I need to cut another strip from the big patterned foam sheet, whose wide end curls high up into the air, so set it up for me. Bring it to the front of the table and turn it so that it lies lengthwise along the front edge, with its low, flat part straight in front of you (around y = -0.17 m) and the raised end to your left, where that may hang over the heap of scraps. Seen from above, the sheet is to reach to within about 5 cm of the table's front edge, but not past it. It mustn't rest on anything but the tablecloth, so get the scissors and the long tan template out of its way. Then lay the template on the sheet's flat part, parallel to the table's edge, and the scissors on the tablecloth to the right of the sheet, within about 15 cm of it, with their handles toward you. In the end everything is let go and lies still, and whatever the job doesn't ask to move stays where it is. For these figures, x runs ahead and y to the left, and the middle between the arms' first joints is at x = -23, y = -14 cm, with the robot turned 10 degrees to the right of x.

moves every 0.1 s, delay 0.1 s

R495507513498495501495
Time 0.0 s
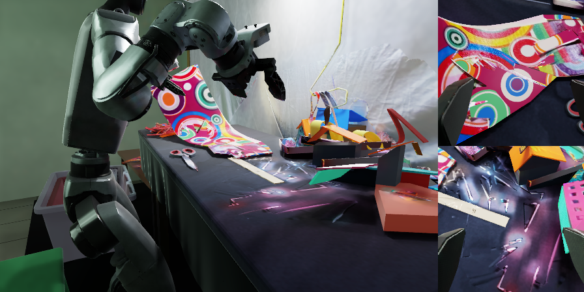C512 R525504390555559559571504430082e468500360 L472507518583556502506495400082e415507496

R490514525496490501495
R487518535494486501500
R486518537494485501495
R486518538494485501495
R486519537494485502500
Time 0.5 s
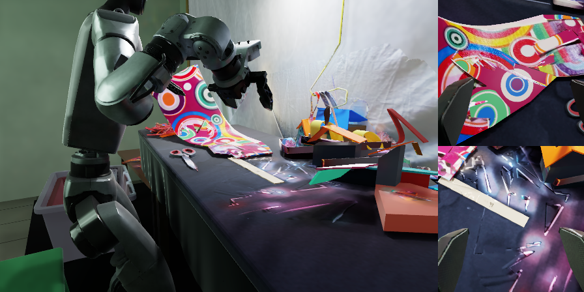C512 R520512403542565563583501444074e469502363 L472507518583556502506495400082e415507496

R486519537494485502495
R485520537494485502495
R485520537494485501500
R490513524496490501500e510498503
R491513523496491500495e511497504
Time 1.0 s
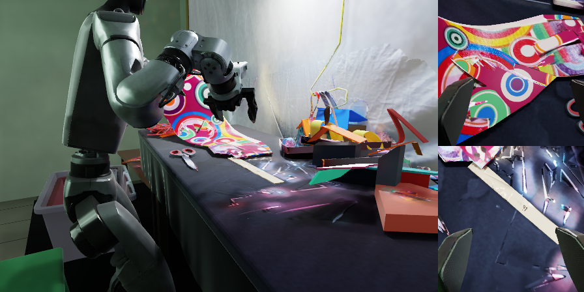C512 R514520418528572564592499461069e474503367 L472507518583556502506495400082e415507496

R487515529496488502495
R486517537495486502500
R484519536494485502495
R482521534492486502495
R482520530492487502500
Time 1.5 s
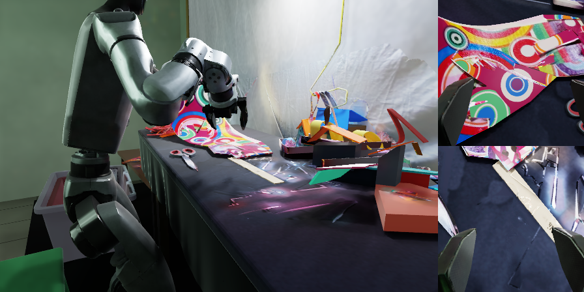C512 R508527432513577563598500481061e482503373 L472507518583556502506495400082e415507496

R481519529490488501500
R480519528489488500500
R483515522490490499500
R481515519488491498495
R478514521486490498495
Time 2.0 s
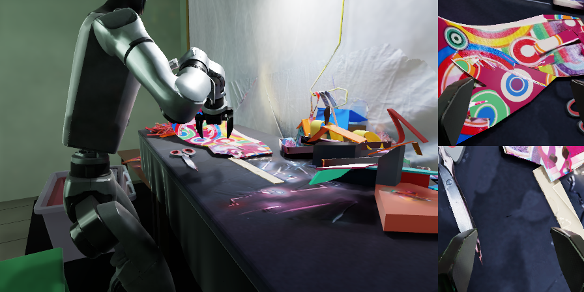C512 R501534443504585552600498497059e490502385 L472507518583556502506495400082e415507496

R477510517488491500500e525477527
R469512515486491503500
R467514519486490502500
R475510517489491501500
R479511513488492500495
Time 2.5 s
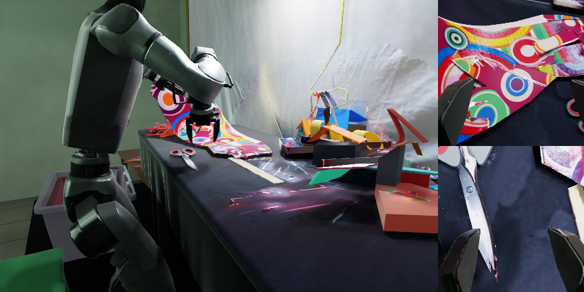C512 R490539452498594535599498512057e497496400 L472507518583556502506495400082e415507496

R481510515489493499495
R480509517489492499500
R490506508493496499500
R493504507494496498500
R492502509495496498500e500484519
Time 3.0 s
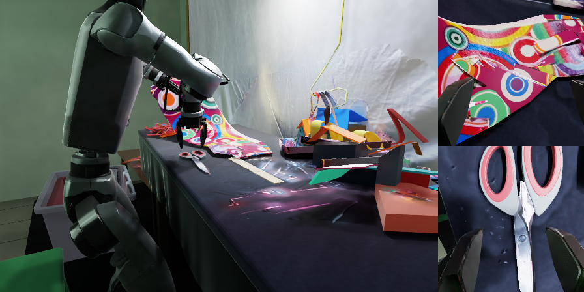C512 R483544457496598522598499520052e495493413 L472507518583556502506495400082e415507496

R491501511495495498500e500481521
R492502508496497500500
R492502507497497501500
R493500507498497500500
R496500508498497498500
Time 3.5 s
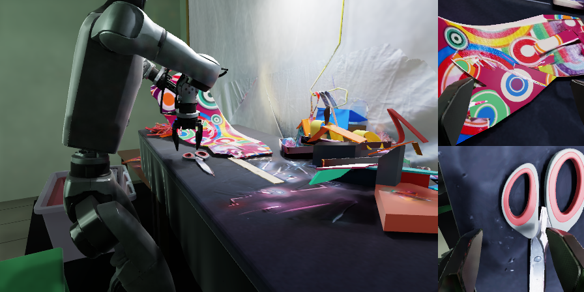C512 R480545460496599515597500525052e495489419 L472507518583556502506495400082e415507496

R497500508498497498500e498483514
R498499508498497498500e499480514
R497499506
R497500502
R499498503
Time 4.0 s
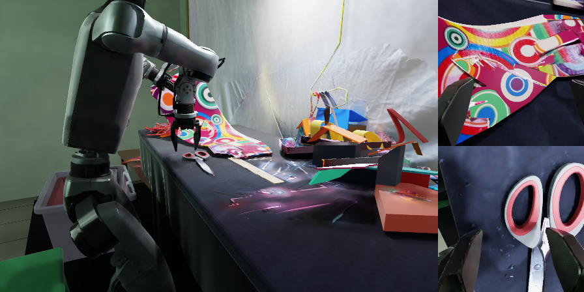C512 R479546462497599512596499528052e494485424 L472507518583556502506495400082e415507496

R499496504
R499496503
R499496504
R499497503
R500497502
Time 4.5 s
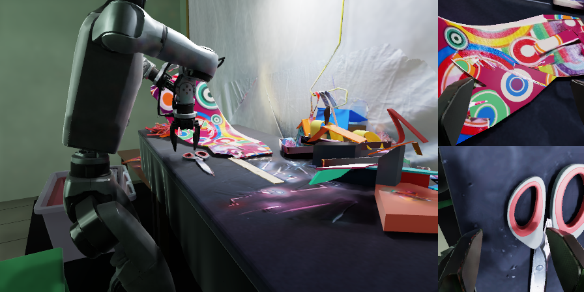C512 R478546462497599512596500529052e494485424 L472507518583556502506495400082e415507496

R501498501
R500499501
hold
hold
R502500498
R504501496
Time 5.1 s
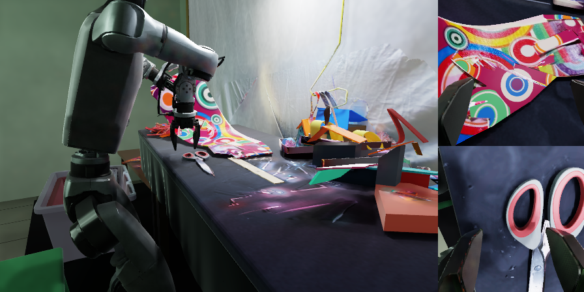C512 R478545462497599512596499529052e494484424 L472507518583556502506495400082e415507496

R505501495
R505502495
R505503496e504492497
R505503496e505491497
R504503495
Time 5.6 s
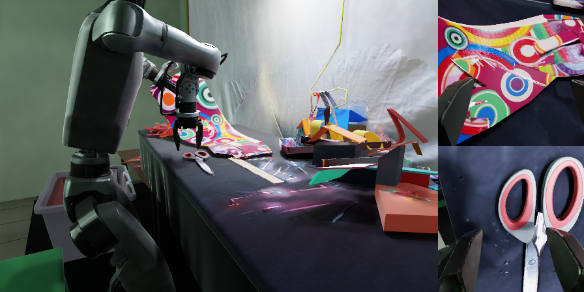C512 R481545461498599513596498529052e495483422 L472507518583556502506495400082e415507496

R502504493
R504503494
R504502495
R505503495
R506503495
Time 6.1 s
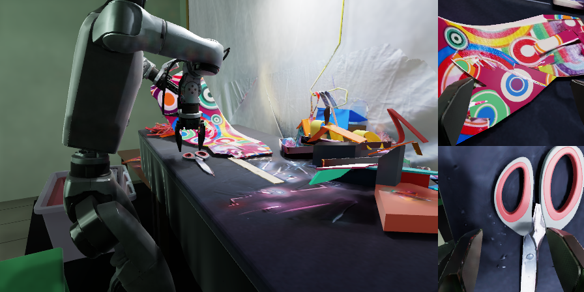C512 R482545459497599512596500529052e497481420 L472507518583556502506495400082e415507496

R506503494
R506503494
R505504495
R505504495
R505504495e503496496
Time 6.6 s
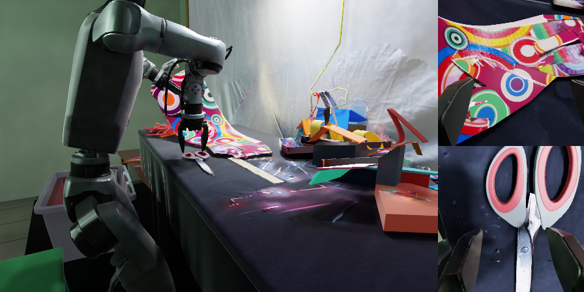C512 R485546457497599512596500529052e498480418 L472507518583556502506495400082e415507496

R506503494e503496495
R506503494
R504502495
R505503495
R506504495
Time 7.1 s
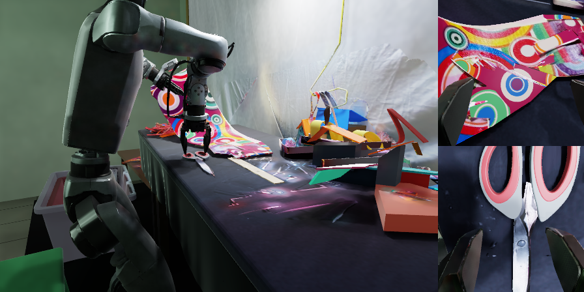C512 R487547455496599512596500529052e499479416 L472507518583556502506495400082e415507496

R507504495
R506505495
R505506495
R503508496
R504509496
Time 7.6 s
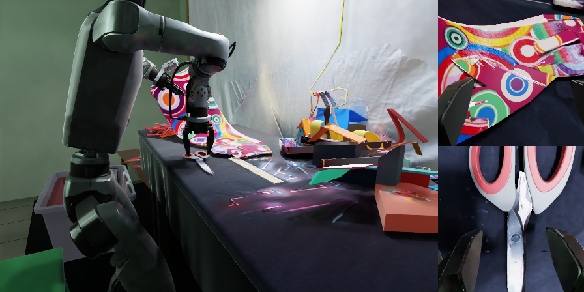C512 R488548453496599512596500529052e500480415 L472507518583556502506495400082e415507496

R503507497
R504507497
R503508497
R503508498
R503508498
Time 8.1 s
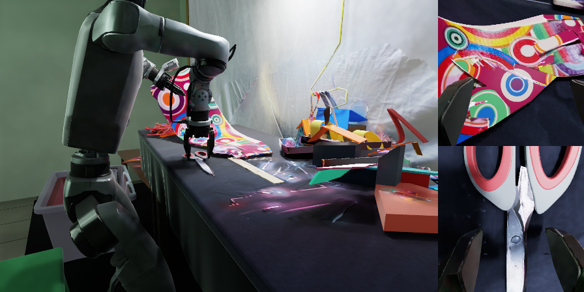C512 R489550452496599512596500529052e500481414 L472507518583556502506495400082e415507496

R502508499
R501509499
R501509499
R501509499
R501509499
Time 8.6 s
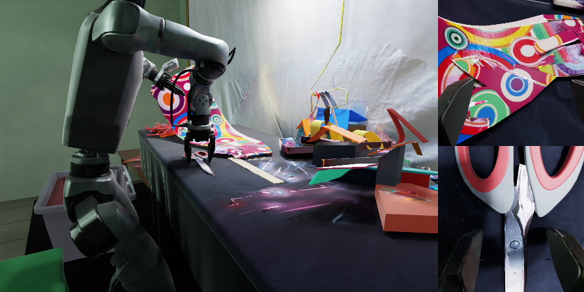C512 R489553452496599513596500529052e500482414 L472507518583556502506495400082e415507496

R500500500
R500500500
R498501499
hold
R499501499500500500460
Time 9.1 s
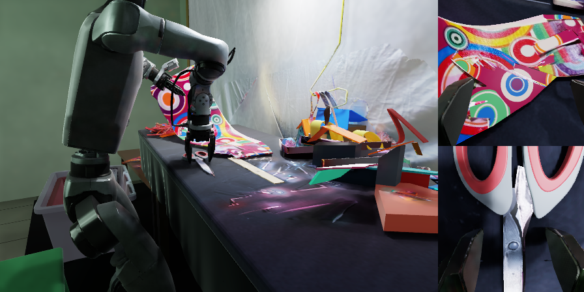C512 R490553452497599513596500529051e500482414 L472507518583556502506495400082e415507496

R499501499500500500460
R500501500500500500463
R500501499500500501478
R500501499500500501478
R500501500500500500478
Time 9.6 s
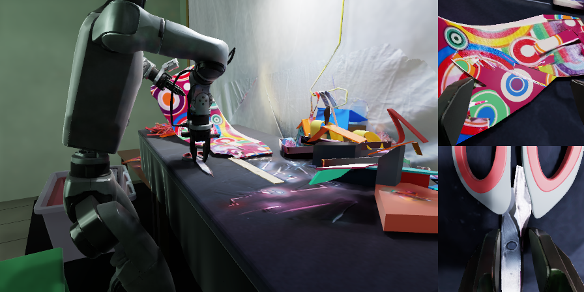C512 R489552453496599513596500529023e500481414 L472507518583556502506495400082e415507496

R501483500
R501465499
R498468500
R496484502
R497495501
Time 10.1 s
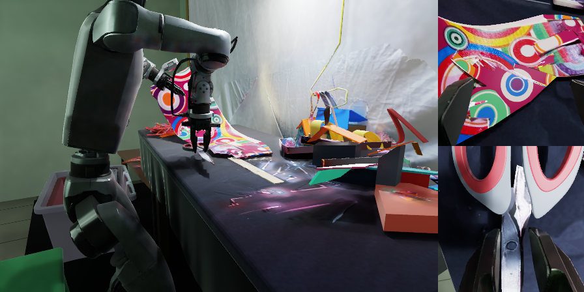C512 R489545452496599512596501529023e501477414 L472507518583556502506495400082e415507496

R500497502
R500497502
R501497502
R501497502
R500498501
hold
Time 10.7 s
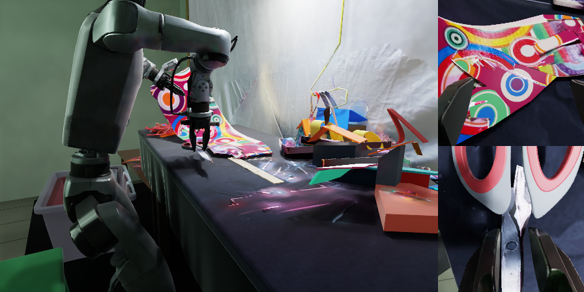C512 R489544452496599512596500529023e501477413 L472507518583556502506495400082e415507496

hold
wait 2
R506501490500492500490
R511501479500484500490
R516502473501477498490
R513503472500474499490
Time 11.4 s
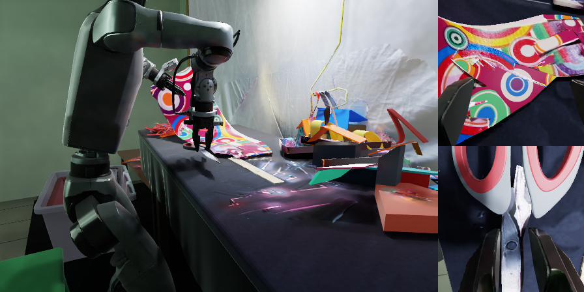C512 R493543446495599512591500541023e503473408 L472507518583556502506495400082e415507496

R512504472500474500490
R512505471500474500490
R512505470500474500490
R512505470499473500490
R512504470499473500490
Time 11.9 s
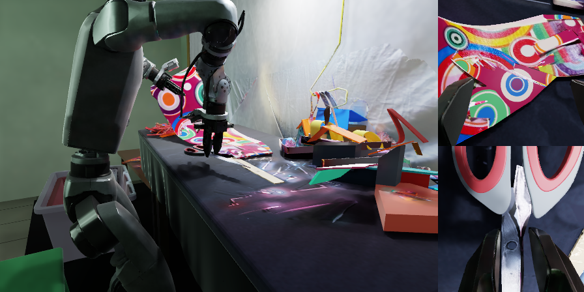C512 R500544434491599511571499570023e504468396 L472507518583556502506495400082e415507496

R512504469499473500490e497498475
R514504468499474500490e496501475
R514505468499474500490
R513505468498474500490
R513506466498474500490
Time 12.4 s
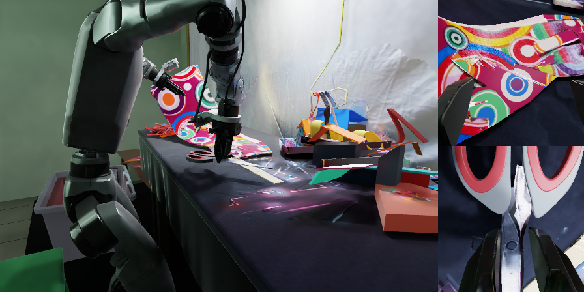C512 R506544422489599508541497591023e502466386 L472507518583556502506495400082e415507496

R513506465498475501490
R513506464497475501490
R513505463497476501490
R513505463497476501490
R513505462497476501490
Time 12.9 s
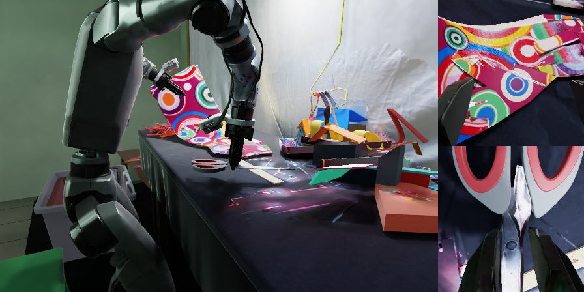C512 R513545410487599503505498600023e501466383 L472507518583556502506495400082e415507496

R513505461497476501490
R512505462497477501490e500509498
R511506465496480501490
R509504474497486500490
R508505478497489499490
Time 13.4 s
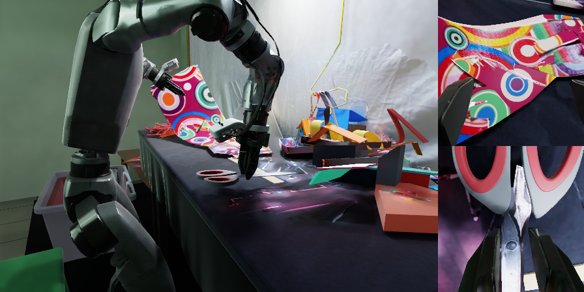C512 R519546398488599498473498596023e501469383 L472507518583556502506495400082e415507496

R505507480497491500490
R504508481496493500490
R503509485497496501490
R501510487497498501490
R500510488497499501490
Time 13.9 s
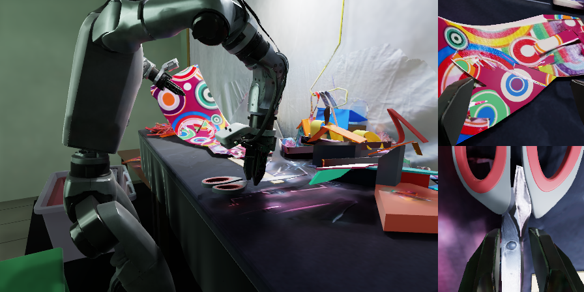C512 R521549395488599498464497593023e502470384 L472507518583556502506495400082e415507496

R500510488497499500490
R500510489496500500490
R500510490496500500490
R500507490497500500490
R499504490497500500490
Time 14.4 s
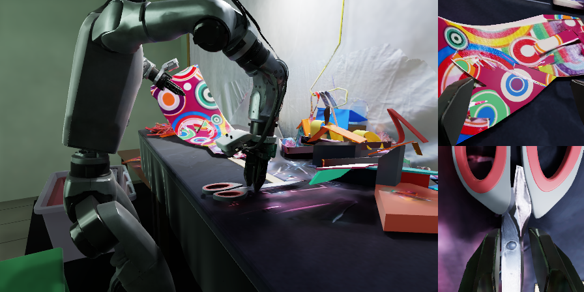C512 R521552395488599498463498593023e502472385 L472507518583556502506495400082e415507496

R499503489497500500522
R498503489496501501522
R499503489496501500517
R499503489496501500500
R498502493
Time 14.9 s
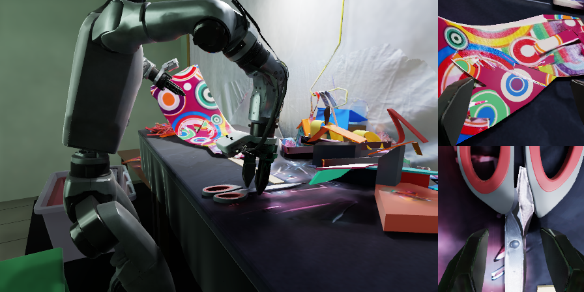C512 R521552394488599497463499593042e502473385 L472507518583556502506495400082e415507496

R499501495
R499501497
hold
hold
hold
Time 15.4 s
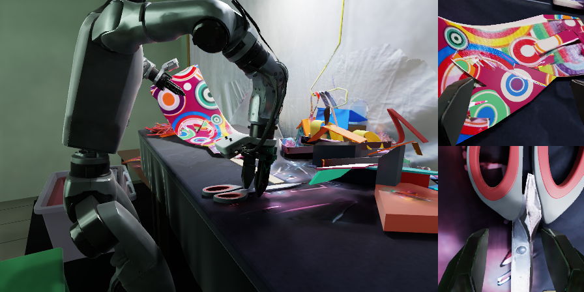C512 R520552393488599495464500593042e502472385 L472507518583556502506495400082e415507495

hold
R500489501500501500505 L492503503498498497500
R500477502500502501505 L485507506497497494500
R500475508501505502505 L480508508496496492492
R499480512502508503500 L479506509497496491492
R500488516502514503500 L479505509497496491491e484506481
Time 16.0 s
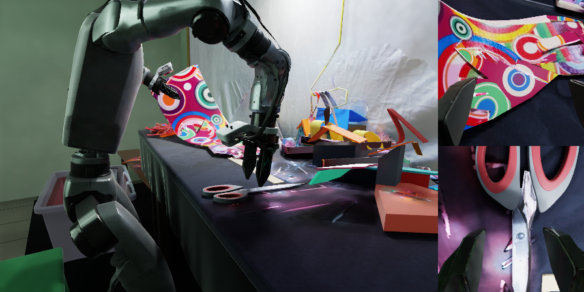C512 R520546393486599495468500595049e502469384 L466511521586550503511489401075e412511490

R502493519503518503500 L479506509497496491494e482503482
R504497521503521503500 L480505508497497491493
R504498521503522503500 L481505509497497490495
R503499521503522503500 L479506509497496491493
R503499522503522503500 L478507508497496491495
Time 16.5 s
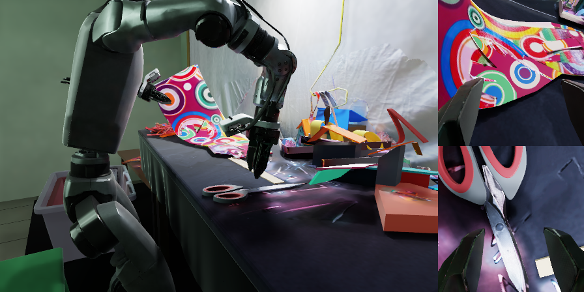C512 R521544400481598501497498600049e502471387 L457515524592539506515481403064e407513482

R504500522503522503500 L478507508497496491493e486497488
R505500523503523503500 L478507508497496491495e484494490
R505500523504523503500 L480506508496496490493
R505500523504523503500 L482506508496496489495
R504500522503522504500 L484508509496496490494
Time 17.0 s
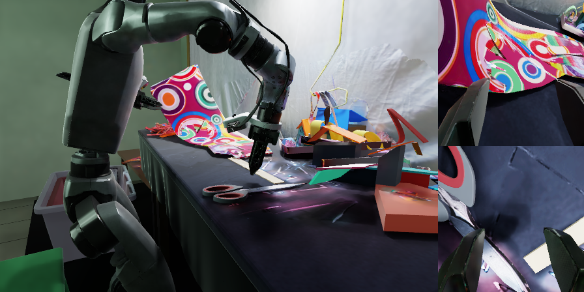C512 R523545408479597510530496595049e503473388 L448519528596528511519472406053e403512478

R504500523503522504500 L487509510496496491500e495496500
R504499524503522504500 L492510512496496491500e496496502
R504499524504523503500 L497511512496496490500
R504499524504523503500e499503498 L501511514496495490500
R504499524504522503500e499503498 L501512514496495490500
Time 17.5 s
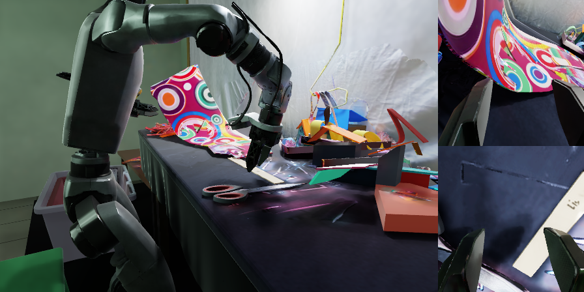C512 R524546415478596519559498580049e503474389 L445524533598515516521462410050e404512480

R506497525504522503500 L501512514495496491500
R506497525503522503500 L501513514495496491500e505497512
R503497519503515502500 L500508508497497495500e499495508
R503497518503513502500 L500507507498497495495
R505496518504513501500 L501506508498497494495
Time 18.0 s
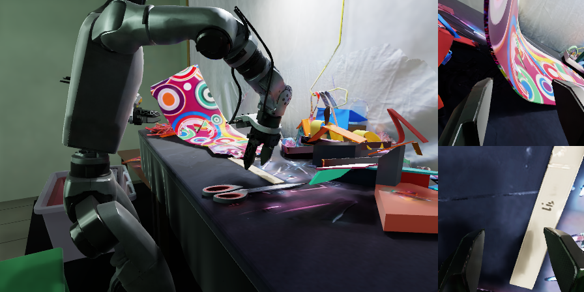C512 R524547421480595525579501562049e503475389 L445529538598505521521455413048e408512484

R506496519503514501500 L500507509497497494500
R504495515503509500500 L499504505499498496500
R504495514503507500505 L499504504499499497500
R504495514503507500505 L500503504500499497500
R505495514503508500500 L500504505499499497500e502494509
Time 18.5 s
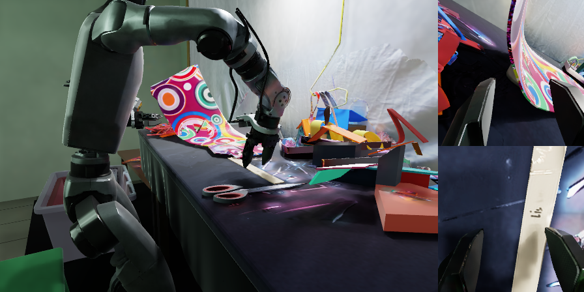C512 R525547424482594528586502550052e503475390 L446531541597499525521450416045e410512487

R504495515503508500500 L500504504499499498500e501493510
R503494515504507500500 L500503505499499497500
R503494514504506500500 L500503504499499497500
R503494512503504500500 L500501503
R504495510503502499500
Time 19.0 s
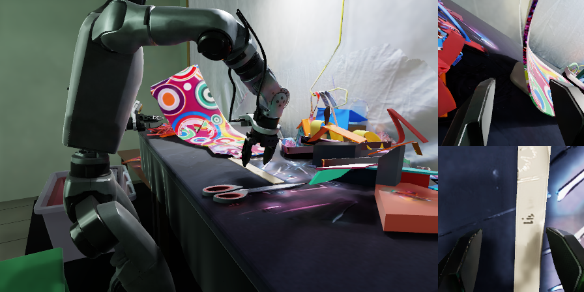C512 R526547427483594531592503540053e503475390 L446533543596495527520447418045e412510491

R503495509
R503494509503500499500
R503494508 L500498500
R503495508
R503496507
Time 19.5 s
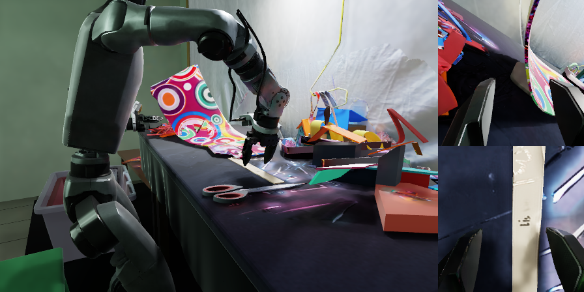C512 R526547428484593532592502540053e503475391 L446534543596495526520447417045e413509492

R501497505
R500498502
hold
hold
hold
